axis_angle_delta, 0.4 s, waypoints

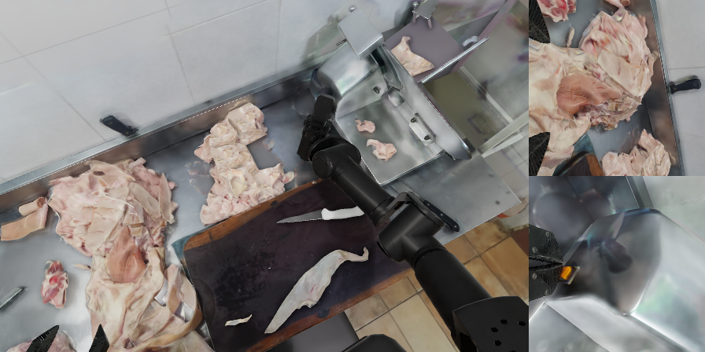R 688 -416 57, 58 -61 -53, -73 -68 -1, 0. L 376 424 179, 75 -35 -57, -42 -91 2, 95. Camera 227 33 964, 34 -16 -93, -43 -90 0

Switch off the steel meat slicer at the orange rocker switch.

right position: -2.2 3.2 4.7; rotation: 0.97 -0.03 0.24 2.0; gripper: 4.9
